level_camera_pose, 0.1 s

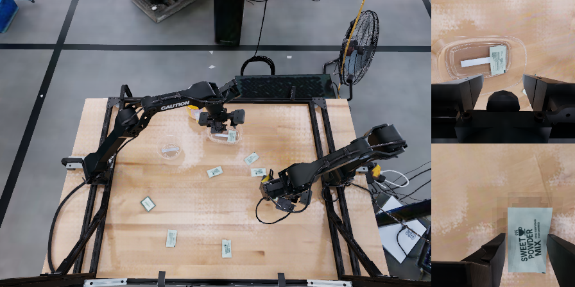R 252 987 234, 0 100 2, -94 -1 33, 33. L 51 930 495, 37 93 -6, 92 -37 -14, 55. Camera 1020, 0 91 41, 100 0 0
R563747309500600502406499533033 L513733374537593494592463486055

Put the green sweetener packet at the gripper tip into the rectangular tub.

R563746309500600502406499533027 L513732374537593494592463485056
